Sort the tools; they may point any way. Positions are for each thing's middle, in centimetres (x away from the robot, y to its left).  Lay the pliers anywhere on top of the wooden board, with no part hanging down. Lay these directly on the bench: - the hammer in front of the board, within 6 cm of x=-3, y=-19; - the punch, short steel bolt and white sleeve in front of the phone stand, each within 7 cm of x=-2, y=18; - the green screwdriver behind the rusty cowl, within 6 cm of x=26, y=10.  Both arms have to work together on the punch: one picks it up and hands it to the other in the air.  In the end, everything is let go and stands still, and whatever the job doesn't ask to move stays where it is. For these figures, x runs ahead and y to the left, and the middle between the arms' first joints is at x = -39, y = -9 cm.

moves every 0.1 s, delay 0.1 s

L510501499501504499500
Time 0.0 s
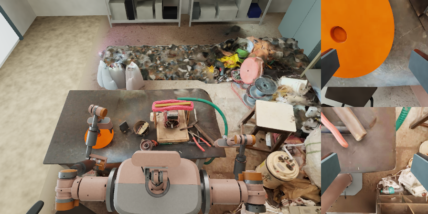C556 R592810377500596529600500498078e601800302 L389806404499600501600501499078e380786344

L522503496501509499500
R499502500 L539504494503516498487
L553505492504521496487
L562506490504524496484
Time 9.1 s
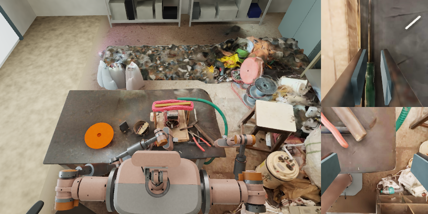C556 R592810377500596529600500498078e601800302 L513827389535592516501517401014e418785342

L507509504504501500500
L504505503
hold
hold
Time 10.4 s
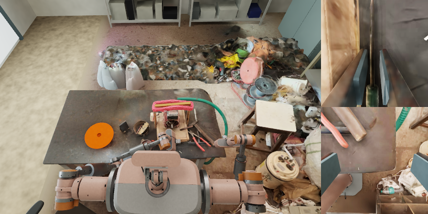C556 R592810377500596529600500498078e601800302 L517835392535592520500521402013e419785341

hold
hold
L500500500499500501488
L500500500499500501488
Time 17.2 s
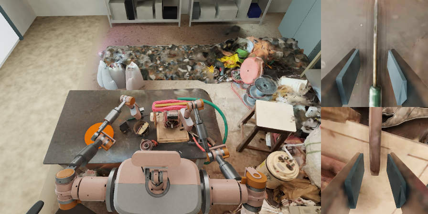C556 R531819417496600503533504406024e565778347 L449835455533594510529500404030e394759371

R500503500e510499504
R500502501e512499505
R501502501
R500502500
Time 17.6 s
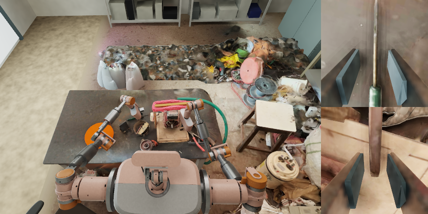C556 R531820417496600503533504406024e568778347 L449835455533594510529500404030e394759371

R500502500
R500502500e509499504
R500503501e510499504
R501503501
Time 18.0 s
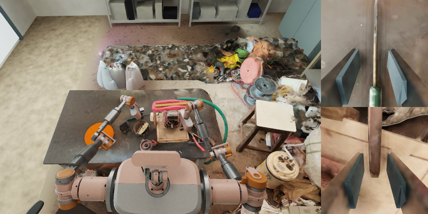C556 R531821417496600503533504406024e569778348 L449835455533594510529500404030e394759371

R500503500
R500503500
R500502500
R500502500e509498504
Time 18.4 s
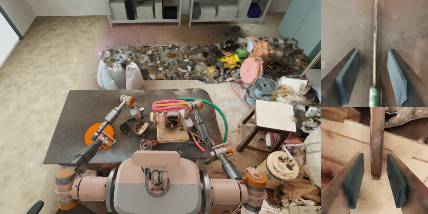C556 R531821417496600503533504406024e571778348 L449835455533594510529500404030e394759371

R500502500e510498504
R502503501
R501503501
R500503500
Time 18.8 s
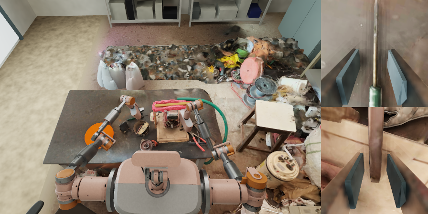C556 R531823417496600503533504406024e573778349 L449835455533594510529500404030e394759371

R499503500
R500503500
Re507498503
R500502500e508498504
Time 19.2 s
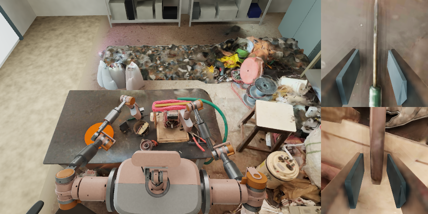C556 R531824417496600502533504406024e573778349 L449835455533594510529500404030e394759371

R501502501
R500502500
R500502500
R500500500
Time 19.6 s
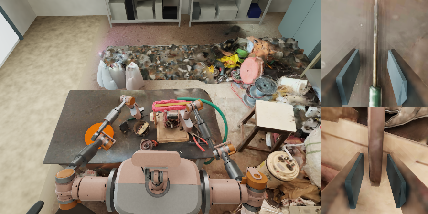C556 R531824417496600503533504406024e575777350 L449835455533594510529500404030e394759371

R500500500
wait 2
R500500500500500500476 L497493499
R500500500500500500476 L495486499
R500500500500500500487 L492476498
R500500500500500500487 L490470497
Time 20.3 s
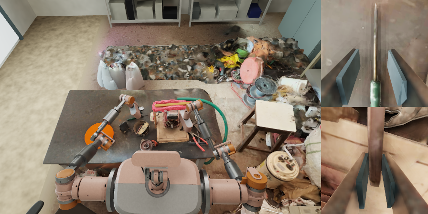C556 R531824417496600503533504406013e575777350 L447828454533594510528500404030e391759371

R500500500500500500487 L492465498
L494464498
R500493496e506498503 L496471498e487492504
R501485492e508498504 L497480499e489492504
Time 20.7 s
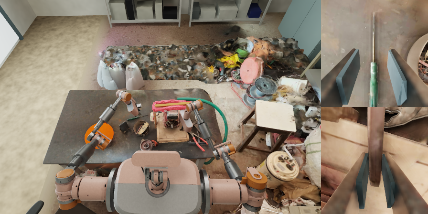C556 R531824416496600502533504406013e576778350 L446816453534593510529500404030e387758372

R503483487 L498491500
R504483483 L499497500
R502490489
R501497497
